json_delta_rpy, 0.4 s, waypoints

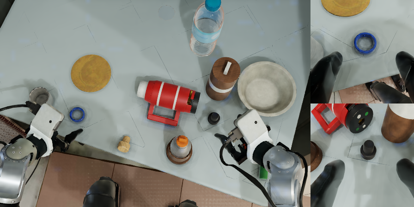R 326 -163 60, 56 57 -60, 71 -70 -1, 55. L 287 208 43, 66 -33 -67, -45 -89 0, 61. Camera 87 -28 937, 30 4 -95, 15 -99 0

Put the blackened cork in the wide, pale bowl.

{"right": {"position": {"x": 27.0, "y": 31.0, "z": -31.3}, "rotation": {"roll": 0.0, "pitch": -0.1, "yaw": -0.1}, "grip": 0.76}, "left": {"position": {"x": 0.1, "y": -0.1, "z": 0.1}, "rotation": {"roll": 0.0, "pitch": -0.1, "yaw": 0.0}}}
